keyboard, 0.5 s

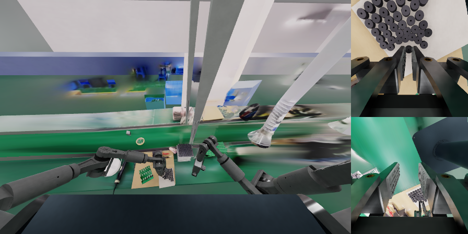R 144 766 255, 0 100 0, -39 0 -92, 29. L -102 930 293, 1 100 -1, -36 -1 -93, 9. Base. Camera 956, 0 68 73, 100 -1 0

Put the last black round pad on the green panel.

L> a14 r23 w3 x2
